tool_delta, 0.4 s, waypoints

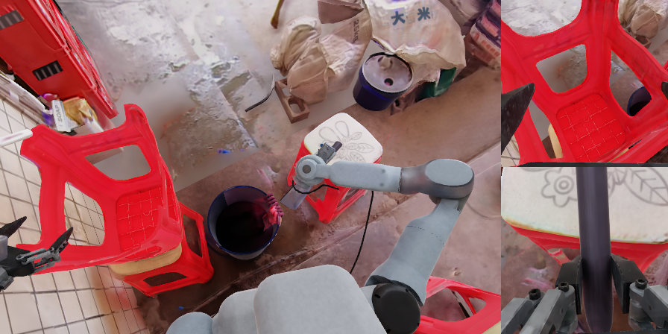R 283 1111 441, 32 86 39, 76 0 -65, 24. L -415 612 117, 16 57 80, 98 1 -21, 101. Camera 1637, 0 93 36, 100 0 0

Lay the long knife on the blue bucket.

R380437449531501449476
